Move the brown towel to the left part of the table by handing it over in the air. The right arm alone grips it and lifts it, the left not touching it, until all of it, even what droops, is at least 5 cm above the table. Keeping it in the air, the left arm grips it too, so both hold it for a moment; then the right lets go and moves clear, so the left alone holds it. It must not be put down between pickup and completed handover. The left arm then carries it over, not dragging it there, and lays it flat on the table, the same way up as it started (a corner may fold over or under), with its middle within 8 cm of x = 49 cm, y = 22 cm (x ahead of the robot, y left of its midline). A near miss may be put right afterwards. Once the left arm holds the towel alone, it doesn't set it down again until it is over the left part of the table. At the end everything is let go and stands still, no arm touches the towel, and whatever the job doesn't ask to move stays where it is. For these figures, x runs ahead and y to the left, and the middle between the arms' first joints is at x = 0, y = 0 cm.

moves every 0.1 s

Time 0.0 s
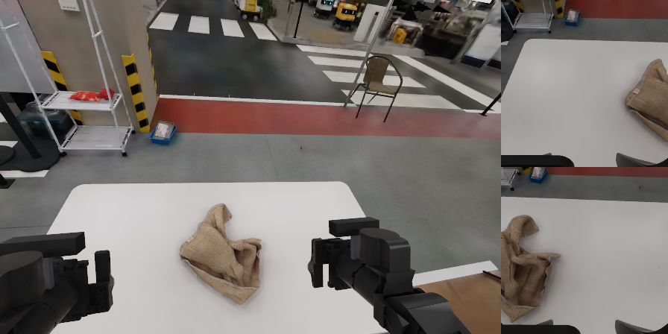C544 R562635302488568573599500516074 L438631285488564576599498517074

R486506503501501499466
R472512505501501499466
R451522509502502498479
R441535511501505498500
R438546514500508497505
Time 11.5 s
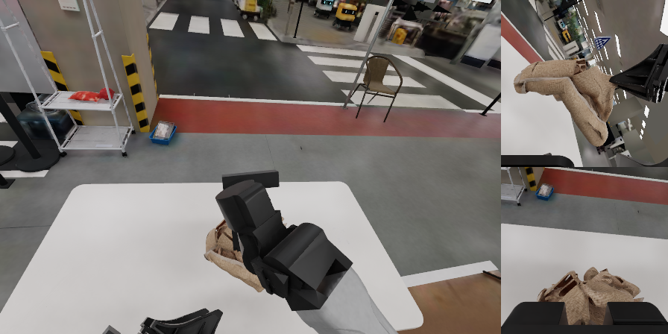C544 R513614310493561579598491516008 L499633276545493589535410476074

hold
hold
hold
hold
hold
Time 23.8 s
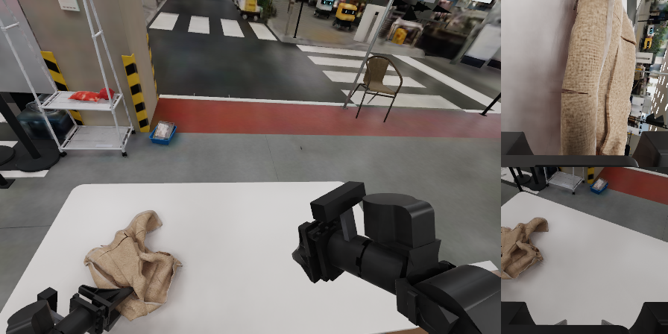C544 R540608296456564563583502556041 L443679295533546582514411544046

L500500500499500500538
L499499502501500500517
L499498503
L499498503
L499498503
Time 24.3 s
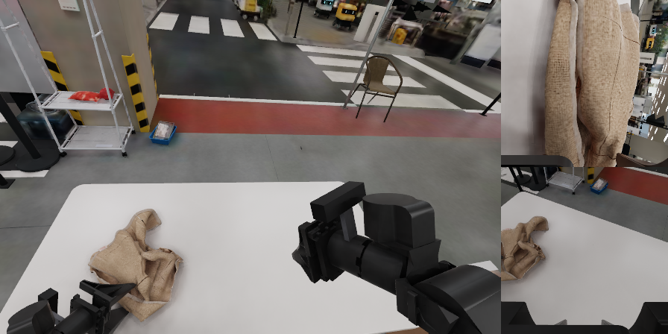C544 R540608296456564563583502556041 L443680294533547582514412545075

L499498503
L495493493
L491489483
L486481467
L485476454
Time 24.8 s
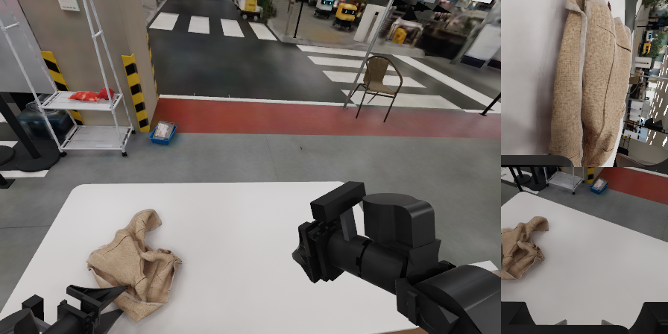C544 R540608296456564563583502556041 L438675290529545584513411543074

L490463451499504500500
L495454452498505498500
L503450459496506497500
L505448467496506496500
L508459474496506495500
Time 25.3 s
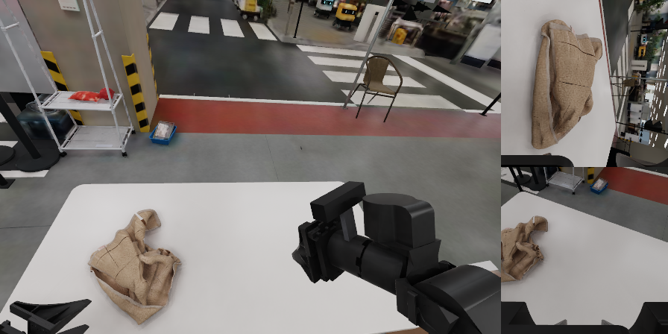C544 R540608296456564563583502556041 L431654277527544586517410540074

L510471477495506494500
L512487482494505493500
L512496487495504494500
L510498491497503496500
L507497494499503498500
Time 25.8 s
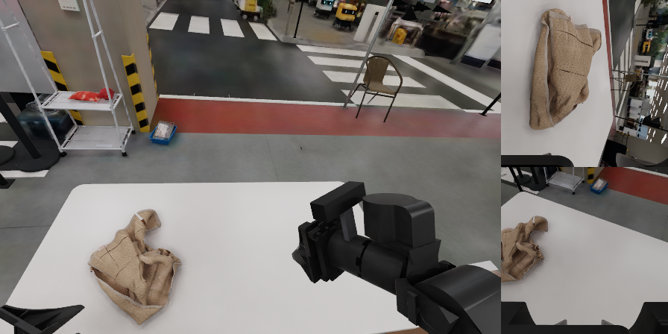C544 R540608296456564563583502556041 L432650273531547583513412545074

L505496496
L504495497
L502495498
L501495499
L500497500
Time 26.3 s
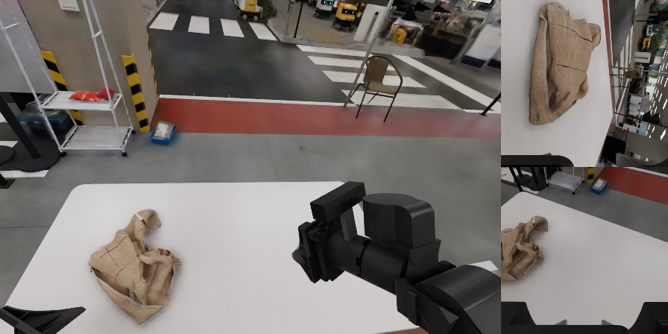C544 R540608296456564563583502556041 L433649272534546582514411544074

hold
hold
hold
hold
hold
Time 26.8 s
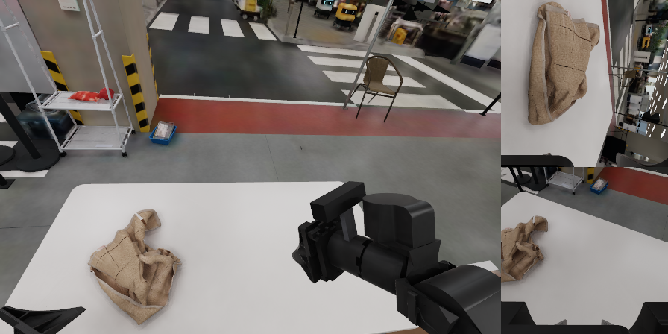C544 R540608296456564563583502556041 L434648272534546582514411544074

hold
hold
hold
hold
hold
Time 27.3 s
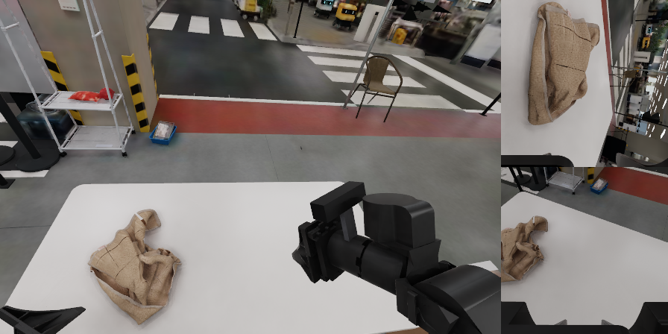C544 R540608296456564563583502556041 L434648272534546582514411544074

hold
hold
hold
hold
hold
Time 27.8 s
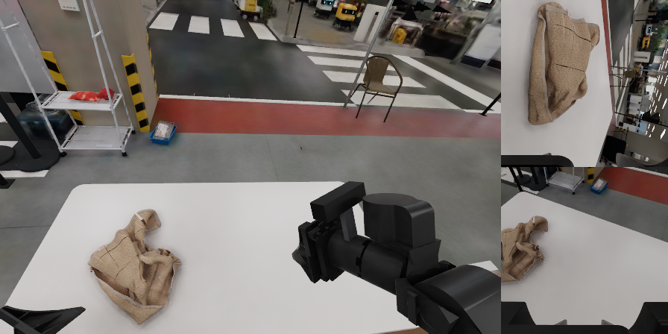C544 R540608296456564563583502556041 L434648272534546582514411544074

done
